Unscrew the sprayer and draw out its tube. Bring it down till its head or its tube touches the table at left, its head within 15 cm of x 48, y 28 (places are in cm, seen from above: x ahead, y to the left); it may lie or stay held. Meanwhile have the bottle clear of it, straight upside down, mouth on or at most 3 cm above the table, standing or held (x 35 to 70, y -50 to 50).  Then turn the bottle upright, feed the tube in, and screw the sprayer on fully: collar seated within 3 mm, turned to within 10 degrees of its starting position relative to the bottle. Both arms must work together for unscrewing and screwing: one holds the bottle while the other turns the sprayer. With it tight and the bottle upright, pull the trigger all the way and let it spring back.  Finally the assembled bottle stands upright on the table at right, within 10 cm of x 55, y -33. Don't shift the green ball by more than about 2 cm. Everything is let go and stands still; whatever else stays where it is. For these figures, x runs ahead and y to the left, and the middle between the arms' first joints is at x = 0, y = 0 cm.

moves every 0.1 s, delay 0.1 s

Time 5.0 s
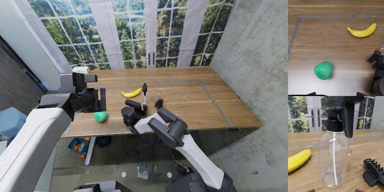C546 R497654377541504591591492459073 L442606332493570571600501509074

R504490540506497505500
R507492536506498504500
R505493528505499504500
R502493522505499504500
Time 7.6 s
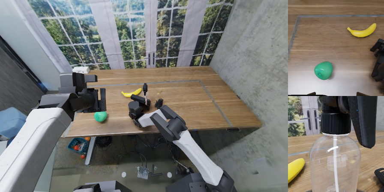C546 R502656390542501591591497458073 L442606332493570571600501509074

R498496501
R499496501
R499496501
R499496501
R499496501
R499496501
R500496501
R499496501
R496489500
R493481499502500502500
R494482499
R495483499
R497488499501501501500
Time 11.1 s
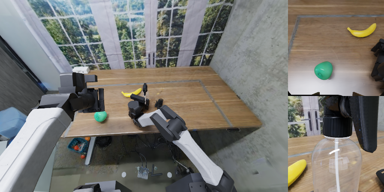C546 R502655391542501591591498458059 L442606332493570571600501509060

R499485497497498497490
R496475498498496498490
R488463500501490502490
R479451502505484505490
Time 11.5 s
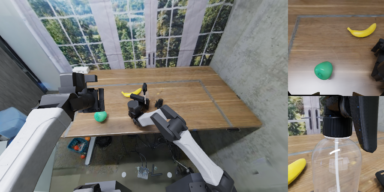C546 R502654390541502591591494459059 L442606332493570571600501509060

R471448499508476508490
R467451495510471509490
R464460485510465509490
R461467478509460508490
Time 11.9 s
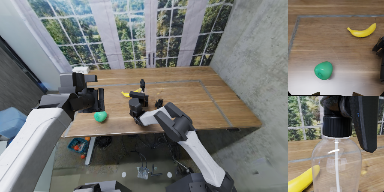C546 R497646390526502597597497474059 L442606332493570571600501509060

R463470470508456506490
R465470465508453505490 L501500500500502500500
R468468460507451506490 L509499502501509499500
R470468457507450506490 L516498503502516499500
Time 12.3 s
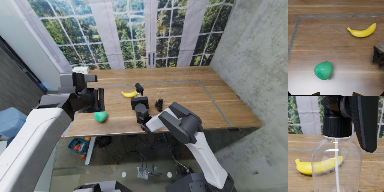C546 R488648379481504598598497519059 L442606332493570571600501508060

R476469455507450506490 L524496504504527498500
R479471453507450506490 L530494504506536497500
R481476449506450506490 L531493503507542496500
R482479447505450505490 L531493501507545496500
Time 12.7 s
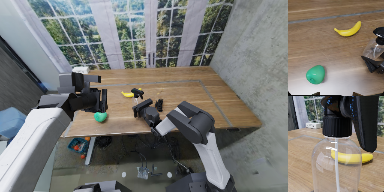C546 R484648368444506583583499556059 L446606332507569572600500491060

R486488445503450504490 L531495498506546495500
R490495445501451504490 L532498494504547494500
R492495449502452504490 L531503490501546494500
R494496453502453504490 L530505487500546493500
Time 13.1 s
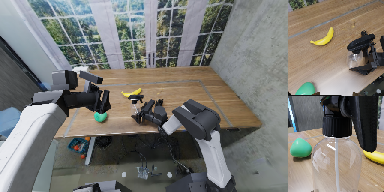C546 R481650354411507545546503589059 L453602333540562567586500448060

R495502464501459503490 L528503487500544493500
R496505475501465503490 L526500489500541492500
R496507487502476502490 L521497502502534493500
R498510495501484502490 L516496514504527494500
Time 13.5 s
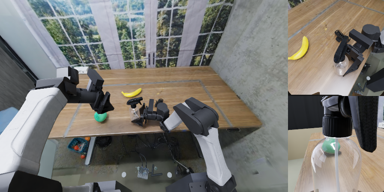C546 R479650346401503510511504599059 L459602334565559547559499419060

R499512497500490501490 L516499524505519495500
R501512499499494500490 L519503530505513496500
R503505499500497500490 L525515520500509496500
R503500501 L531525512497508497500
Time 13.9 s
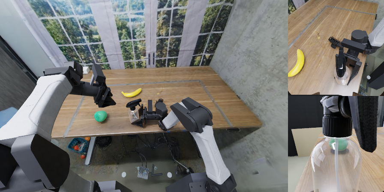C546 R478654345400503500500505600059 L462601342574556538544503410060

R500495501501500501490 L527526502495506497500
R497490502502500502490 L521528495493504497500
R497490503502501502490 L512524495492502498500
R498490504503501502490 L507517497494501498500
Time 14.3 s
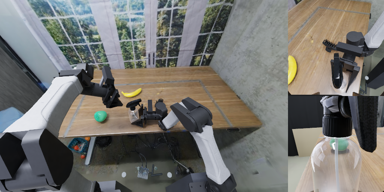C546 R478654345400503500500505600059 L469606343577555533538502408060

R499490504503501502490 L504509499496500498500
R499490504503501502490 L502506499497500498500
R499490504503501502490 L502506499497500498500
R499490504503501502490 L502506499497500498500
R499490504503501502490 L502507498497500498500
R499490504503501502490 L502507498497500498500
R499490504503501502490 L502507498497500498500
R499490503502500502490 L502507498497501498500
R499491503502500502490 L502507498497501498500
R499491503502500502490 L503506498497501498500
R499491503 L503506498497501498500
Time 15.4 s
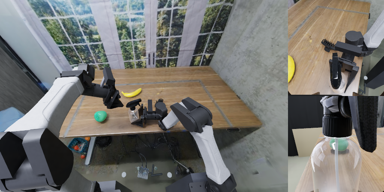C546 R478654345400503500500504600059 L470606342577555532538502407060

R500492503 L503507498497501498500
R500492503 L502506498497500498500
R500492502 L502507499497500498500
R499492502 L502507499497500498500
R500492502 L502506498497501498500
R500492503 L502507498497501498500
R500492502 L503507498497501498500
R500492502 L503506498497501498500
R500492502 L503506498497501498500
R500492503 L502507515501496500500
R500492502 L503507531505491501500
R499493502 L514517532504492501500
R499493502 L524527525500495501500
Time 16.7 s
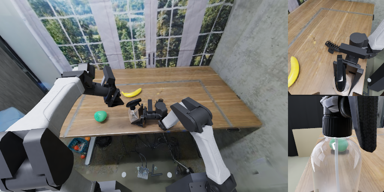C546 R478654346400503500500504600059 L470606347576554537541505409060

R499493502 L530533513496499501500
R500493502 L529536506493501501500
R500493502 L521535502492501501500
R500493502 L513533499492500501500
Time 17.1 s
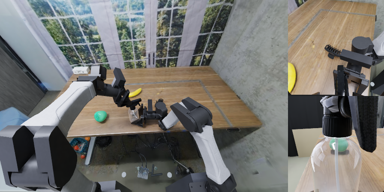C546 R478654346400502500500504600059 L480611350577554536539505408060

R499494502 L505526499493499502500
R499494501 L502520500495499502500
R499494501 L502516500496499501500
R500494501 L504515499496500499500
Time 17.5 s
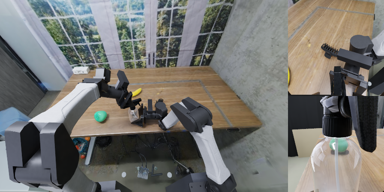C546 R478653346400502500500504600059 L482614349577554534539503408060

R500494502 L504515498495500499500
R500495501 L504515497495501500500
R500495501 L504514498495501500500
R500495501 L504514498495501500500
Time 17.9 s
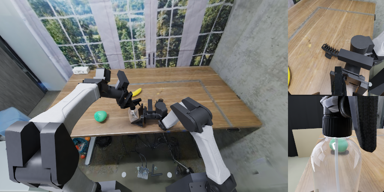C546 R478653346400502500500504600059 L482615350577554534539503408060

R500494501 L504514498495501500500
R500495501 L503514497495501500500
R500495501 L503514498495501500500
R500495501 L503512498496501500500
R499495501 L503510497496500500500
R499495501 L503509497497500500500
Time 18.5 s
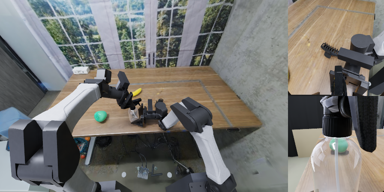C546 R478653346400502500500504600059 L483616350577555533539502408060

R500495501 L502509497497500500500
R500495501 L502509497497500500500
R500495501 L501509497497500500500
R499495501 L501509498497500500500
R500495501 L501509498497500500500
R499495501 L501509498497500500500
R499496501 L501509498497500500500
R499496501 L501509497497500500500
R500496501 L501509497497500500500
R500496501 L501507498
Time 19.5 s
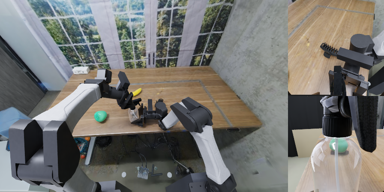C546 R478653346400502500500504600059 L483616349577555533539501408060

R500496500 L501506499
R499496500 L501505499
R500496500 L501505499
R500496501 L501505499
R500496501 L501505499
R500496501 L501505499
R499496500 L501504499
R499496500 L501503499
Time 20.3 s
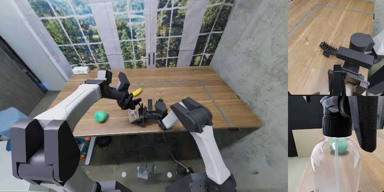C546 R478653346400502500500504600059 L483617349577555532539500408060

R499496500
R500496501
R500496501
R500497501
R500497500
R500497500
R500497500 L500498500501500500460
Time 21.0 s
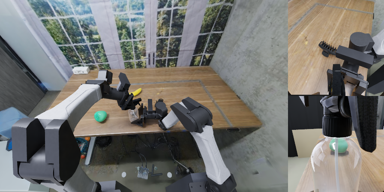C546 R478653346400502500500503600059 L483618349577555532539499408060

R499497500 L500496499501500500460
R499497500 L500494498502500500460
R500497500 L501493497502500500473
R500497501 L501493497502500500474
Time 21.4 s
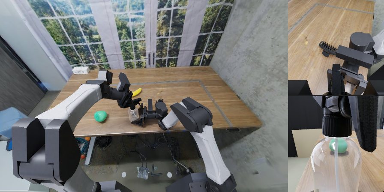C546 R478653346400502500500504600059 L483618349577555532539499408028

R500497501 L501493497502500500474
R500497500 L498489508503494500490
R500497500 L495485519505488499490
R500498500 L489481528506475499490
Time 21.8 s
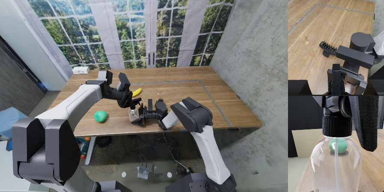C546 R478653346400502501501505600059 L484618349577555533541498409027

R499498500 L482477534507463500490
R498496498504499500490 L478478526507454501490
R498496497505498501490 L474480519507449502490
R497495496505497501490 L471482513507446502490
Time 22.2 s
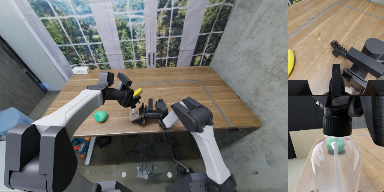C546 R479653347400502503503507600059 L483619352566556550563495423027

R498495496505497501490 L468485508506444501490
R498495497505498501490 L467487504505443501490
R499496498505498501490 L466489500504443502490
R500496498505498501490 L465493495502444502490
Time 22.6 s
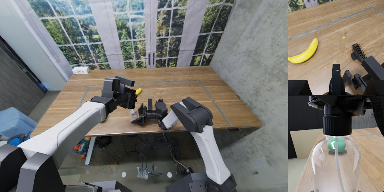C546 R478653347400502502502507600059 L481619351537556574591497458027

R500496498505498501490 L465496490501445503490
R500496498504498500490 L465500484499446505490
R500496498504498500490 L465504479496446507490
R500497499503499500490 L469503476494451508490
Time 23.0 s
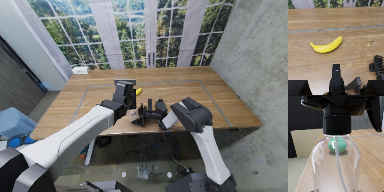C546 R478653346400502502502506600059 L480618350505556583600497496027

R501496500 L473503475493454508490
R501496502 L484499481492467509490
R502497502 L493495486491477510490
R502497503 L493488484489487510490
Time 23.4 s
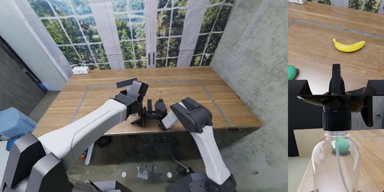C546 R477653345400502499499504600059 L479617348468556576592500539027

R502497503 L493481482489493509490
R502498502 L492467480492496506490
R502501503 L493456480494497505490
R502505503 L494452479495498504490
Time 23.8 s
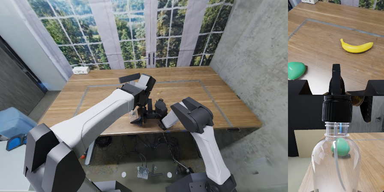C546 R477651345400500498498501600059 L479611347459558570588507546027

R502507502 L496451481497498503490
R503507501 L496455483498499503490
R503507501 L497458484498500503490
R503507501 L499460490500500502490
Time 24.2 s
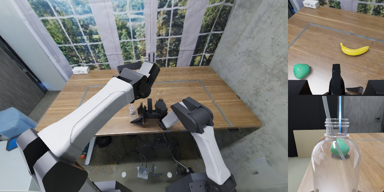C546 R477650345400500499499501600059 L481597344460558570589506546027

R502507501 L501460496502500501490
R503507501 L500466499503499500490
R503507501 L498472500504499499490
R503507500 L495482498
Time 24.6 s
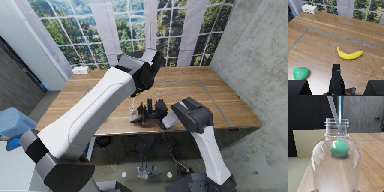C546 R477650345400500499499501600059 L484586345462557573589502545027

R503506500 L494488497
R502507500 L495491498
R503507500 L496493500
R503507500 L496493500
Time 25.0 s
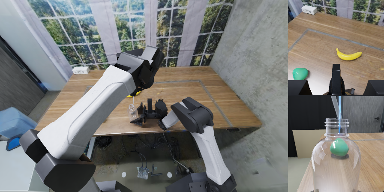C546 R477650346400500499499501600059 L484586345462557573589502545027

R502506500 L496492500
R503507500 L496491499
R503507500 L496491499
R503507500 L496491499
R502507500 L496491499
R503507500 L496491499
R503507500 L496491499
R502506500 L496491499
R502507500 L496491499
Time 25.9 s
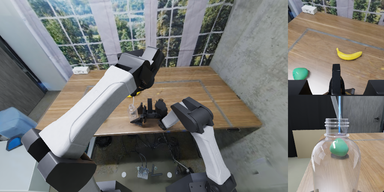C546 R477650346400500499499501600059 L484586345462557573589502545027

R502506500 L496492499
R502507500 L497495499
R502506500 L497498498
R502506500 L498499498
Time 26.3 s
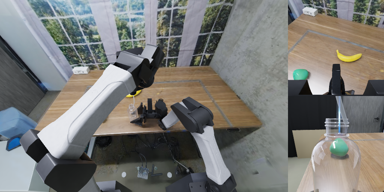C546 R477650346400500499499501600059 L484584345461556574589501546027

R502507499 L498499499
R502507500 L498499499
R502507499 L498499499
R502507499 L498499499
R502506499 L498499499
R502506499
R502507499 L498499499
R502507499
R502506499
R502507499
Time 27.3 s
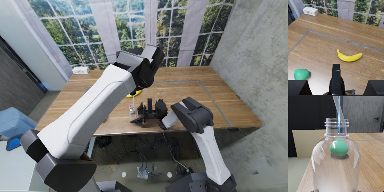C546 R477650346400500499499501600059 L484584345461556573589502546027

R502507499
R502507499
R502507499 L501497500499503501490
R503506500 L503495501498506502490
R503511495494498497490 L501488512500510500490
R504517490490497495490 L498483523501513498490
R505513484479493492490 L478482530505508497490
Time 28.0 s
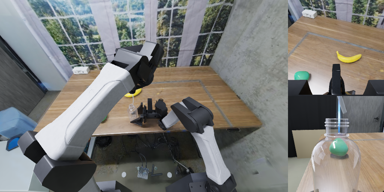C546 R477650346400500500500501600059 L483582345462555575590503544027

R507508478469490490490 L460479533509502495490
R508494479460490489490 L459487528510499496490
R508478484457491490490 L465492519511499497490
R507468488456492490490 L482497511511502499490
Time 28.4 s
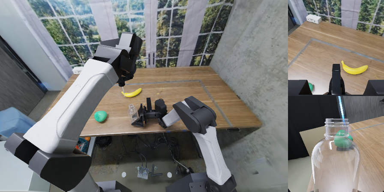C546 R479652342401508494496527596059 L468579355459552575588500548027

R507466489454492490490 L494500509511504500490
R507470488452492489490 L499502510512504500490
R508474487450492488490 L499503510512503500490
R509479486448493487490 L498502511514503501490
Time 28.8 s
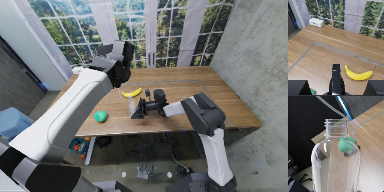C546 R479640344402511486495559581059 L464583356458547577588499548027

R509481486447493487490 L496499512516502501490
R509480488447493487490 L494496514519501501490
R508480490447493487490 L492493516522501501490
R507484492447494487490 L490496516524500501490
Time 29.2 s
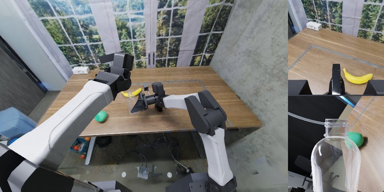C546 R480629344403513477500586551059 L463589359459540582589497546027

R507491493445495486490 L488499515525500502490
R507497493444496485490 L486507513524500503490
R506497496445497484490 L485513511523500503490
R505495498447498484490 L483531506517499504490
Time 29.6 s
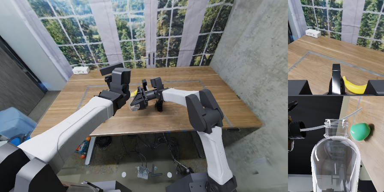C546 R481622345405512470509599512059 L460599362458527587589494545027

R504493499448498485490 L481545502512498505490
R505495499448499485490 L482552496505498505490
R505499500447499484490 L484560491499498505490
R504501501447499484490 L493550488497500504490
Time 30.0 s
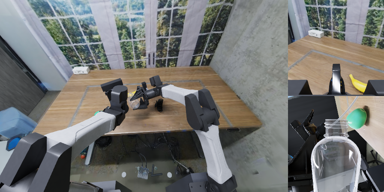C546 R481616346407511466521594473059 L455616361455521587588496547027

R504501502447499484490 L501539487497501503490
R504501502447499484490 L504523490499502502490
R504501503448500485490 L504517492
R504503504449500485490 L504513493
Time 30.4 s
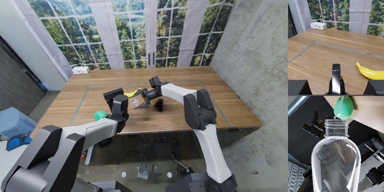C546 R482613346408510463533571438059 L453627358454524585588501548027

R503505504449500485490 L502512494
R503510504450500485490 L502509496
R503515503451500485490 L503506498
R504520504458500488490 L502507497
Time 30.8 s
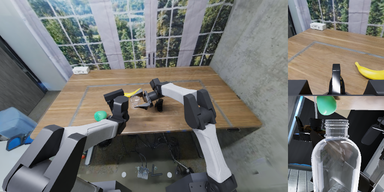C546 R482611347408508461539537416059 L454628358454523586588500547027

R504524504465500491490 L502507497
R503530503472500493490 L503506497
R503534502477500495490 L503506497
R502533501482500496490 L503507497
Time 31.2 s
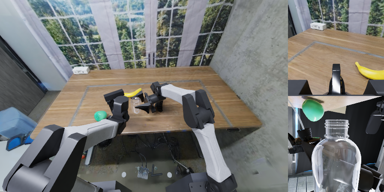C546 R483615347409507460541512409059 L454628358454523586588500547027

R502531500485500498490 L502507498
R502526500487500499490 L502507498
R502522500488500499490 L502506497
R502520500489500499490 L502506497
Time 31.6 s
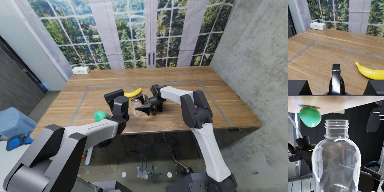C546 R483618347409507460541506409059 L454628358454523586588500547027

R502519499490500499490 L502506497
R502518499491500500490 L502506497
R502517500492500500490 L502506498
R502515501494500501490 L502506498
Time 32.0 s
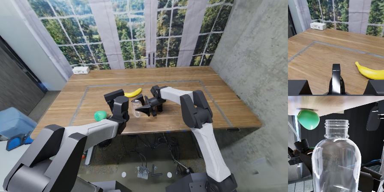C546 R483619347409507459541503409059 L454628358454523586588500547027

R502514501494500501490 L502506497
R502514501494500501490 L502506497
R502514500494500501490 L502506497
R502514500494500501490 L502506497
R502514500494500501490 L502506497
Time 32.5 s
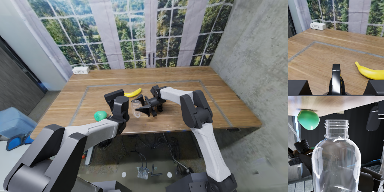C546 R483620347409507459541502409059 L454628358454523586588500547027

R502513501494500501490 L502506497
R502512501494500501490 L501506497
R502512501494500501490 L500505498
R502512501494500501490 L500503499
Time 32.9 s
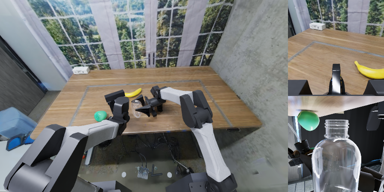C546 R483620347409507459541502409059 L454629357454523586588501547027

R502512500494500501490 L500502499
R502512500495500501490 L500502499
R502511501495500501490 L500502499
R501510501496500501490 L500502499
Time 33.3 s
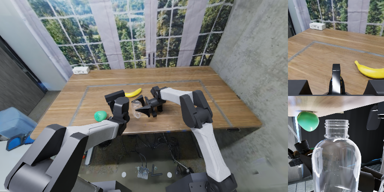C546 R483621347409506459541501409059 L454629357454523586589501547027

R501510501496500501490 L500502499
R501510501496500501490 L500502499
R502510500495500501490
R502510500495500501490
